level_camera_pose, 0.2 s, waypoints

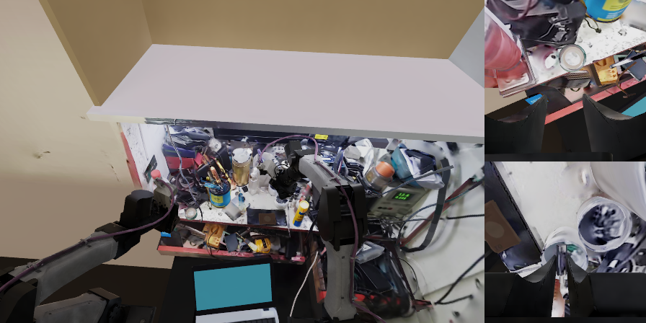R 180 767 515, -36 93 12, 40 3 92, 13. L -227 735 397, 36 61 71, 90 -2 -43, 45. Camera 823, 2 74 67, 100 -3 0
R545692379464593512540503592013 L443684349536561571590498457045

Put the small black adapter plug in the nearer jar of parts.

R545692380464593513539502592000 L443684349535561571590498457044
